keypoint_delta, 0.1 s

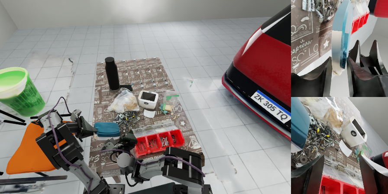R -80 706 343, -23 1 97, 67 -72 17, 59. L -266 709 361, 73 55 40, 50 -83 24, 24. Camera 867, 3 75 66, 100 -3 0

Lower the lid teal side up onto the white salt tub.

R500500500497504499503497501 L525479526481533495502492506
